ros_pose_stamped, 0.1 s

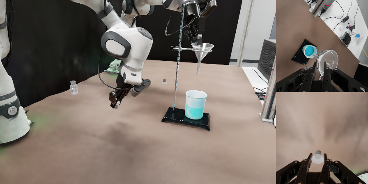R 331 -240 80, -43 9 -90, -16 -99 -3, 38. L 648 -81 343, 32 -43 -84, 50 -68 54, 24. Camera 712 -914 430, -35 87 -36, 93 37 0
right_pose: {position: {x: 0.3314, y: -0.2397, z: 0.0797}, orientation: {x: -0.971, y: 0.075, z: 0.225, w: 0.031}}
right_gripper: {position: 0.0385}
left_pose: {position: {x: 0.6481, y: -0.0809, z: 0.3434}, orientation: {x: 0.912, y: 0.300, z: 0.087, w: 0.265}}
left_gripper: {position: 0.0237}

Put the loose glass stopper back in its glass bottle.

right_pose: {position: {x: 0.2979, y: -0.2327, z: 0.1500}, orientation: {x: -0.974, y: 0.079, z: 0.211, w: 0.015}}
right_gripper: {position: 0.0002}
left_pose: {position: {x: 0.6289, y: -0.0514, z: 0.3837}, orientation: {x: 0.918, y: 0.295, z: 0.084, w: 0.252}}
left_gripper: {position: 0.0266}
